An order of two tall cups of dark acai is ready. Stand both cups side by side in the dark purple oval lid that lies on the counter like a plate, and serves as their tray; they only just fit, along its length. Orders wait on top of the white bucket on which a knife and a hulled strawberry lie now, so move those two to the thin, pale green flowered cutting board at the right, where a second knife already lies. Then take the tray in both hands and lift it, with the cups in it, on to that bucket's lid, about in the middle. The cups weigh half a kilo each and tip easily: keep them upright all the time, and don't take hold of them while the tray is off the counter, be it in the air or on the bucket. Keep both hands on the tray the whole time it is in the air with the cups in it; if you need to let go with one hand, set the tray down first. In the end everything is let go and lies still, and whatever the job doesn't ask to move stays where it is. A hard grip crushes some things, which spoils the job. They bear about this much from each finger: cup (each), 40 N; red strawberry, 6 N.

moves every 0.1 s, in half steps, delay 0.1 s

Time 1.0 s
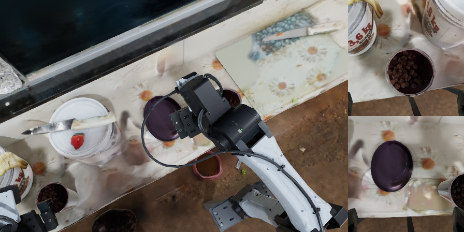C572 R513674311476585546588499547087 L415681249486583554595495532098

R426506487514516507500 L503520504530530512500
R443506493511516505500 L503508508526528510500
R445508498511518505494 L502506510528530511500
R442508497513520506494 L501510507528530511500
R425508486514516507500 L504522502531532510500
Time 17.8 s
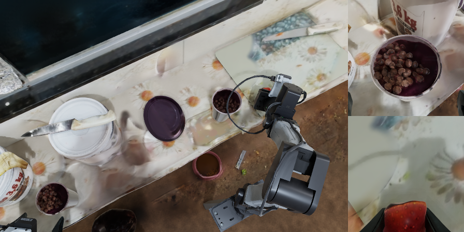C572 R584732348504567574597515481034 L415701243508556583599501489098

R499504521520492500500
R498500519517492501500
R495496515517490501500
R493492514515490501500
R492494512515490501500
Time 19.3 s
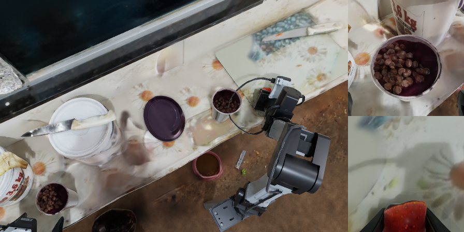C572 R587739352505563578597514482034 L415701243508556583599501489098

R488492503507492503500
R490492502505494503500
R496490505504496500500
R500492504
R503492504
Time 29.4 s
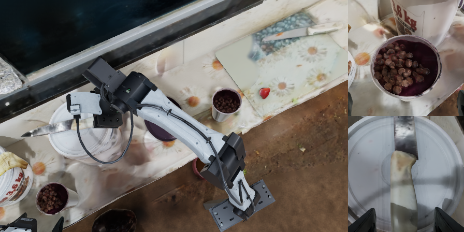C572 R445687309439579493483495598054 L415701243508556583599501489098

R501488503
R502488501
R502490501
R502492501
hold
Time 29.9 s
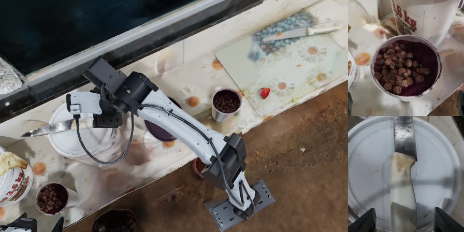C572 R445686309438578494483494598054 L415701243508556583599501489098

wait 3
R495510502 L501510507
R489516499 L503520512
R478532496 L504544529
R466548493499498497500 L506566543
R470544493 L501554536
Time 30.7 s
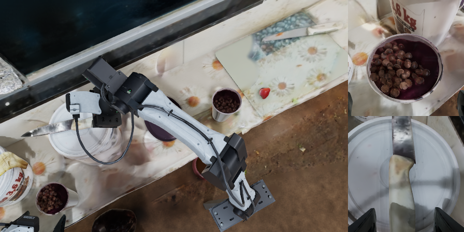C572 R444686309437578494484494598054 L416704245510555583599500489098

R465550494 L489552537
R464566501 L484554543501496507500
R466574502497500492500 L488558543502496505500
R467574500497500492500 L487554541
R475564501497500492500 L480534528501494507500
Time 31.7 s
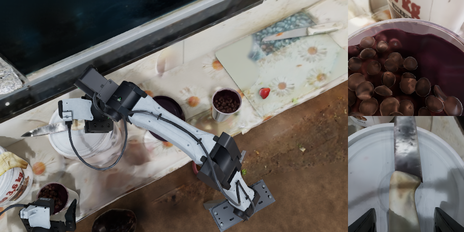C572 R437691307435576494482492598054 L416718255509555583599501489098

R491544500497500492495 L498512504497500501495
R494540499497500492495 L501514503497500501495
R496526498498500495490 L501512503498500499490
R500508500501500498490 L500508500500500500490
R501500503501500498490 L497502501500500500490
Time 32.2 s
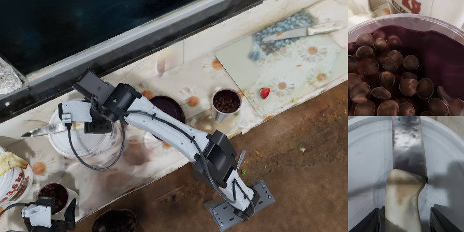C572 R436697307438578493482494598044 L416719255509556583599500489088

R503500499501500498490 L498500499500500500490
R504500497498500499490 L500500500500500500490
R503500499498500499490 L500500500500500500490
R503500499498500499495 L500500500500500500495
R504500497498500499495 L500500500500500500495
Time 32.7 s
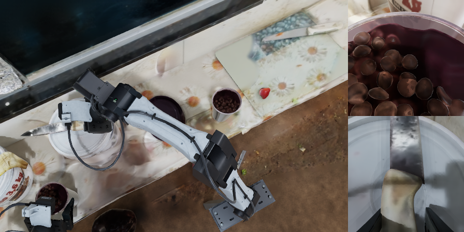C572 R436697308438578494482494598037 L416720255509555583599500489079

R504496497498500499495 L500492500500500500495
R505490498498500499505 L500482500500500500505
R509478500 L501460498
R513464500 L501438498
R513452502 L501418498
R511442505 L500396504507502503500
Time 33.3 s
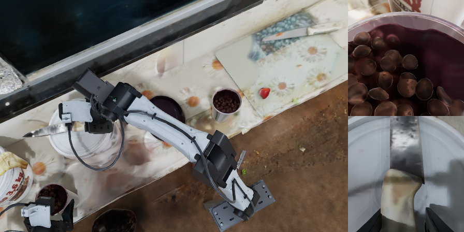C572 R438695307440580492482496598037 L417718254509560579600496491079

R509448504 L498396510512504508500
R507458503 L501406512515506510500
R506472505 L504430511514506507500
R501474507502500505500 L504444511514506507500
R498474510504500506500 L500446513516506508500
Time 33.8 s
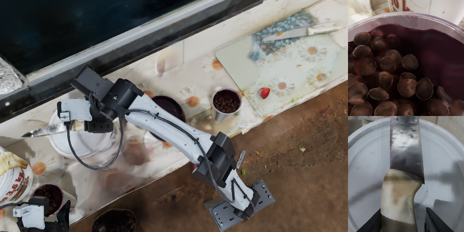C572 R439691306441580492482497598037 L418711253510562578600494492079

R497474512505500509500 L494444517519506511500
R497474512505500509500 L491442518518506513500
R497476512505500509500 L491442518518506513500
R495476511505498509500 L494446517518506513500
R494476508505498509500 L500460513516506508500
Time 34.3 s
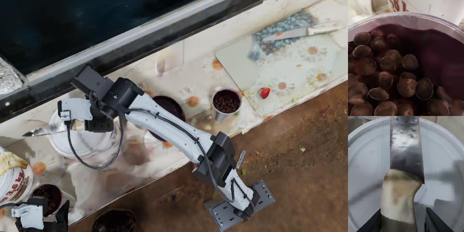C572 R440691306441580492483497598037 L416708253508561579600497492079

R494480504504498506500 L506476512513506502500
R496488500 L503488508509504500500
R497492496 L499494506506502501500
R497498496 L498496504
L496498503
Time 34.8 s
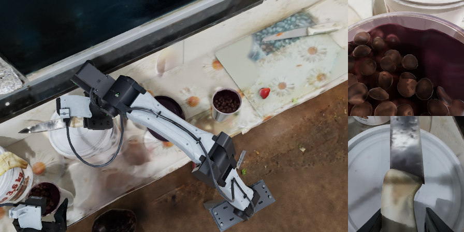C572 R439688308439579493482494598037 L417704255509556582599500489079

hold
hold
hold
hold
hold
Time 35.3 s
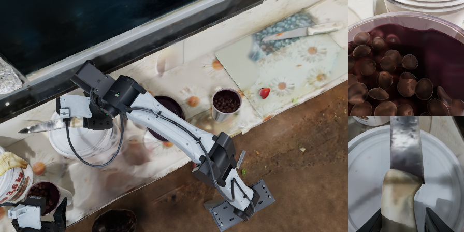C572 R439688308439579493482494598037 L417704255509555583599501489079

L501504498
R512504503 L501504498
R522504510500502500500
R547506518500506500500
R574502531500510500500
R563482525503508504500 L501504498
R561464529506508510500 L504504500
R561466525508506511500 L510504502
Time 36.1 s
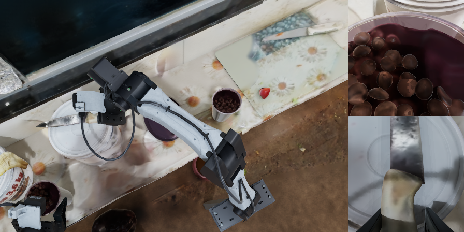C572 R449691314440580496488497599037 L417704255509555583599501489079

R577482523504506506500 L514504502
R560484518505504504500 L513504502
R561484525505506504500 L522506504
R567488523505506504500 L530508507
R580490522503508504500 L536508508
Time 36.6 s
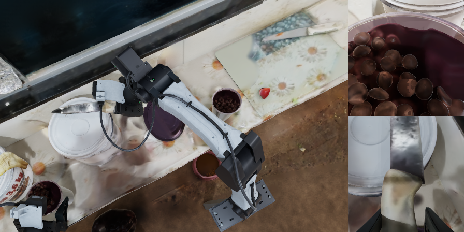C572 R461691319440580499493496600037 L420703256509554584599501488079

R565488517503506504500 L524508505496496500500
R566486520505506504500 L523510507493494501500
R568488519505504504500 L531514510493494501500
R580494518501506503500 L542514513493494501500
R566492516 L529512509493490501500
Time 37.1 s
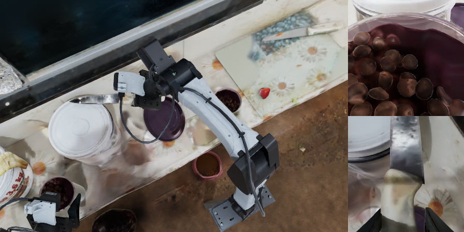C572 R475691327439579504500495600037 L430703259514554583599499484079

R566494514502506501500 L523510511494488504500
R571496509500504500500 L524510516496486505500
R582500510498506499500 L531510519495486506500
R570498507 L517508515497486505500
R571500505498506499500 L511504519497482507500
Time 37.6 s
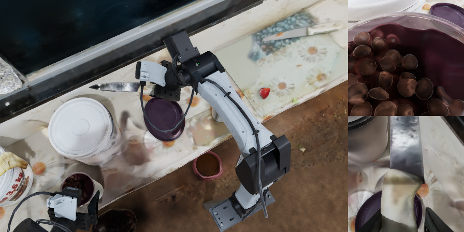C572 R487691334439579509507493600037 L441704261518555582598497481079

R572502503497504501500 L511504523498480508500
R582504505497506501500 L520502527499482511500
R566502500 L507498523502482510500
R567504499497504501500 L497494530504476511500
R567506499496504500500 L497492539506476512500
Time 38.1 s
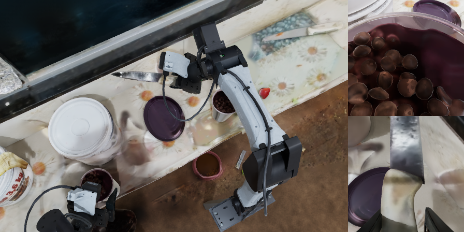C572 R502692341440579515514492599037 L452706263520558579598493480079

R577510501496506500500 L507490545508478515500
R565508498496506500500 L498486541509478513500
R563514497496506500500 L488486548512474512500
R563516497496506500500 L490484555512474512500
R572520501493508501500 L496482564514474513500
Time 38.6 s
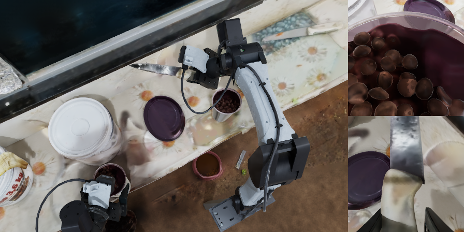C572 R514693345441578519520491598037 L460707267521561577597493479079

R561518498493506501500 L493478557516478512500
R560522500493506501500 L489468566519476511500
R561528502490506502500 L492460574523476513500
R570534507490508502500 L497458585523476513500
R556534502488506501500 L493448576525478512500
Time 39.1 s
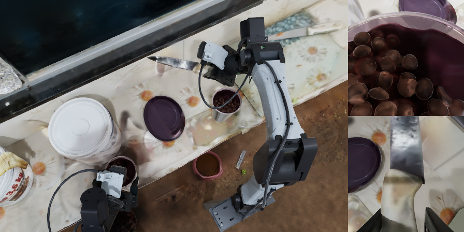C572 R528694350442578525527489596037 L467713272520566573598493479079

R557530505490506502500 L492436582531476510500
R558524508492506503500 L494432588532476511500
R566524514492508503500 L501438596531478510500
R556518509492508503500 L498440583529480509500
R556520509492508503500 L494440583530478507500
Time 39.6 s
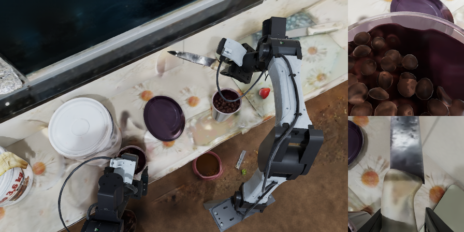C572 R543699355445579528534490593037 L473714280520566572598494479079

R556520509494508504500 L494438588530478507500
R566522516494510504500 L500440598529478509500
R552520507491508505500 L497440585530480507500
R554524508491508505500 L496440587531480508500
R555528506491506505500 L495440590530480507500
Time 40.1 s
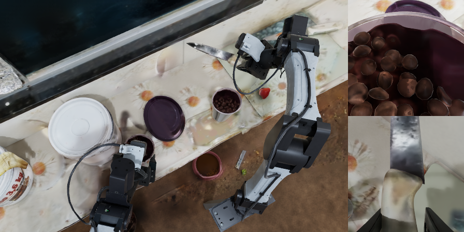C572 R557702361448579533542489590037 L478714289520566572598494479079

R565532508493508506500 L499442601529480509500
R548528501493506506500 L492440587530480507500
R549534499493508506500 L492440587530480507500
R549538503493508506500 L490442591528480507500
R557544510495510506500 L493444603527480508500
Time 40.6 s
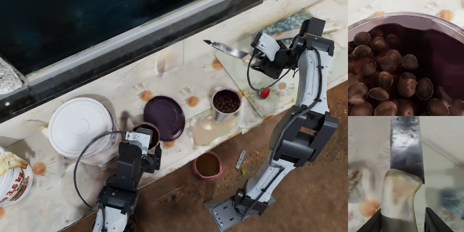C572 R570707364450579536548491587037 L482714299519566572598495479079

R544538505493506506500 L490444586527480508500
R547542503496508505500 L491444584528480507500
R549544503496508503500 L492444587527482508500
R557552505498508504500 L495446599527482508500
R543548503496506505500 L491448584525482508500
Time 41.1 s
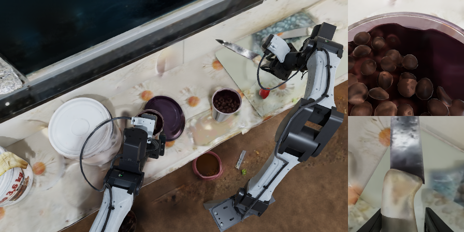C572 R581715367453579539554491584037 L485714311520566573598495479079

R547552503496508505500 L493450585525482508500
R548550505497508505500 L495450590525482508500
R548550507497508505500 L497452596525482508500
R544558505497506505500 L497458591523482508500
R538558500496506505500 L494462583523482508500
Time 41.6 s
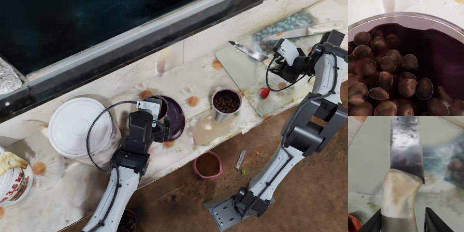C572 R593725370455579542559491580037 L488714322520564574597495478079

R525548499496504505500 L491462575521482508500
R512544499 L487468565520482509500
R505540498 L484470557520480509500
R502538496 L484470552520480509500
R499534493496500505500 L482468547520482509500
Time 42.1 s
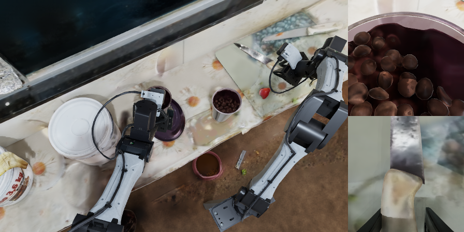C572 R597731371456579543560490579037 L490716329520564574597495478079

R497534488495500506500 L481464544521482508500
R495534487495500506500 L479460541523482508500
R494538484492500507500 L478460543523480508500
R492542480491500509500 L478462543523480508500
R491544478489500510500 L478464543523480508500
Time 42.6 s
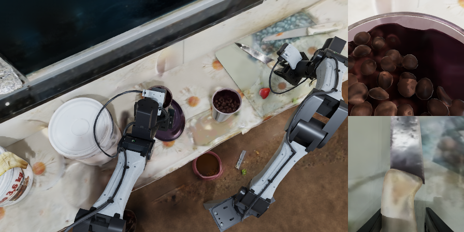C572 R599733373457579545560488579037 L491718330520565573597495478079

R491542478489500510500 L478468543523482508500
R488536479491500509500 L479466541523482508500
R488530479491500509500 L477468540523482508500
R488524479491500509500 L476466537520480509500
R488522479491500509500 L476468537520480509500
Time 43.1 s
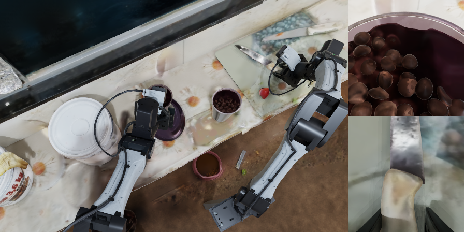C572 R599736372457579544560489579037 L491718331520564574597495478079

R488522479491500509500 L477466535520480509500
R488522479491500509500 L477468535520482509500
R489520481491500509500 L476468533518482509500
R490516484493500506500 L478468527516484508500
R492510489494500504500 L481468522515486505500
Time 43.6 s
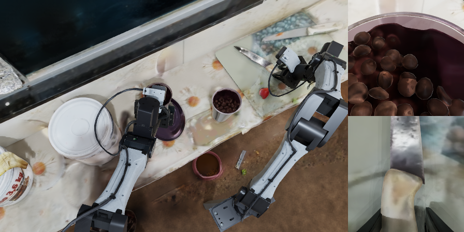C572 R598739371455578543560491579037 L490718333516562577598497481079

R493502492 L484472515512490503500
R496496498 L489480508507492503500
L494488504504496502500
L497492501
L499496497
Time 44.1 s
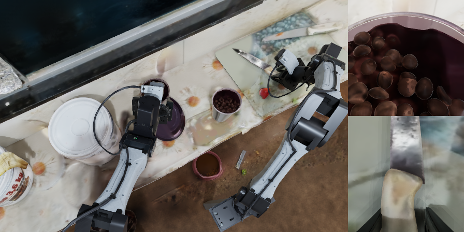C572 R598739370454579541561494579037 L488715336511558580599500486079

R502496501 L501496498
R504496502 L501496498
R504496502 L501496498
R504496502 L501496498
R503496504 L501496498
R503496504
R503498504 L501496498
R504496502
R504496502
R504498502
R503498504
R504498502501500498514 L501498498500500500490
R502498501501500498514
R500500500500500500510
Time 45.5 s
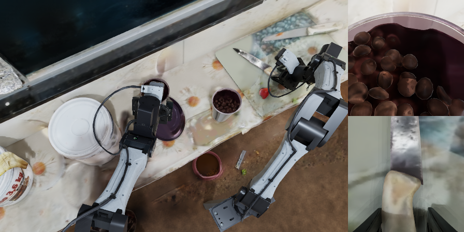C572 R598739370454579541561493579046 L488715336511558580599500486079

hold
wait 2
R504492495 L499500497
R509482491 L501502498
R506462478 L501506498
R506444465501500503500 L501510498
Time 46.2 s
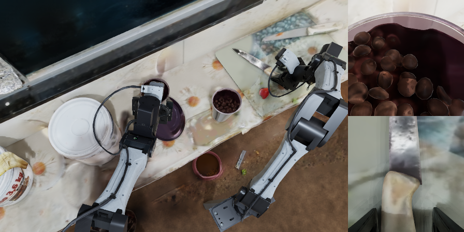C572 R598739370454579541561494579051 L488715336511558580599500486079

R495426449505502504508 L501514498
R481412438506500505508 L499518497
R472422442506500507500 L501520498
R459432445506498510508 L499522497
R449446440507498514508 L499526497
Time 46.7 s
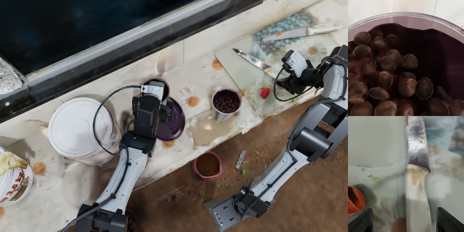C572 R597725360455578544562492578062 L488715336511558581599500486079

R443452433504500515500 L499530497
R444446436507500514508 L500532496
R445440439509500513508 L498534495
R445440439508502515500 L498534495
R441444437508502517508 L498534495
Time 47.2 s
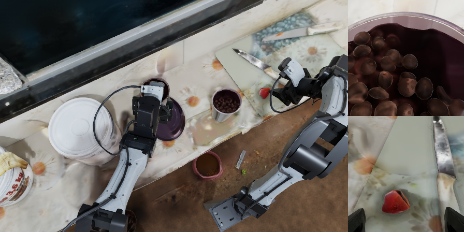C572 R588716348450574545562494578074 L488715336511557581599500486079

R440448436508502517508 L500532496
R439452438505502518500 L499532497
R433456440507504519507 L499530497
R428460442506504520506 L499524497
R427464443506506520500 L500520500
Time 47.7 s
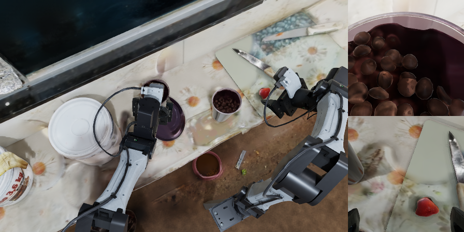C572 R578708337447569549563494577086 L488716336512557581599500486079

R423468452507506519506 L500518500
R420472460508506520506 L500518500
R419478466509504518500 L500516500
R441482479508504517500 L499510497
R453486487507504514500
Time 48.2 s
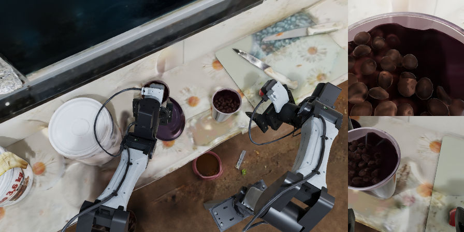C572 R565703326444564553566496575093 L488718336511558581599500486079

R459490489505504513500
R458494487505504513500
R461490488506504512500
R469490492505502509500
R474492494505502509500
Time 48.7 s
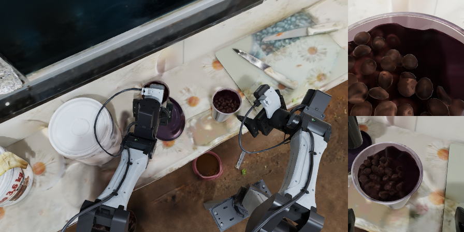C572 R558701323443560556568497573093 L488719336511558581599500486079

R476496495503500508505
R475500492502500510505
R474498494503500508500
R477498493505500509500
R482496496504500506500
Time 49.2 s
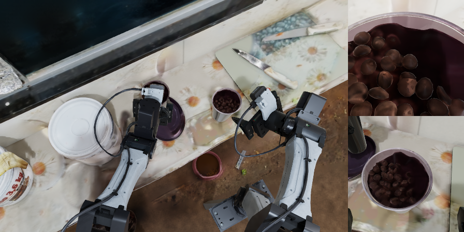C572 R555700322442558557569498572098 L488719336511558581599500486079

R487498498504500506500
R488498501502498505500
R488500501
R489500499
R489500499
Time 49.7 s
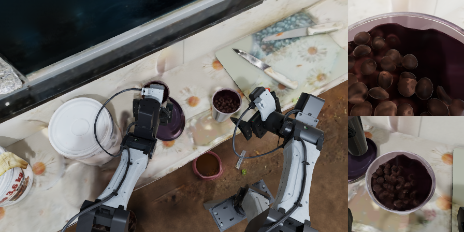C572 R554700322442558557570499572098 L488719336511558581599500486079

R492502498
R494500499
hold
hold
hold
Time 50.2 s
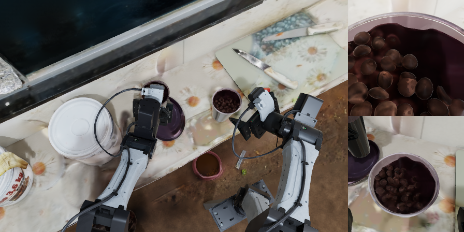C572 R553700322440556557569499572098 L488719336511558581599500486079

hold
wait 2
R496510505 L499498502500500500505
R492520507 L501498503
R482544518 L501496507503500499500
R477562529 L500496509
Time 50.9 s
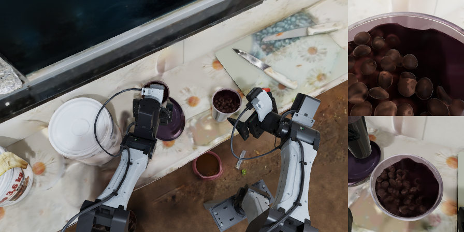C572 R551702322439555557568500573098 L488719336511558581599500486079

R475574539 L501498512
R482576547503508495500 L501500512504500500500
R487568542502508496500 L501506512
R494550541504508497500 L501510512
R501530536504508495500 L501510512
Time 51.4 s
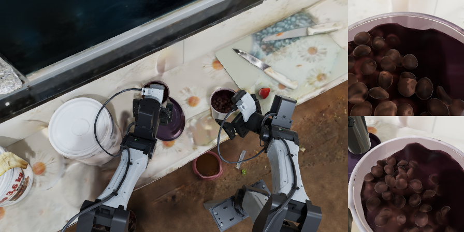C572 R544715326437555555567501575098 L488719336511558581599500486079

R501520527502508496500 L501512512
R505512518503506495500 L501512512
R509510513502506496500 L501512512
R510510511500506496500 L501512512
R510512507498506495500 L501512512
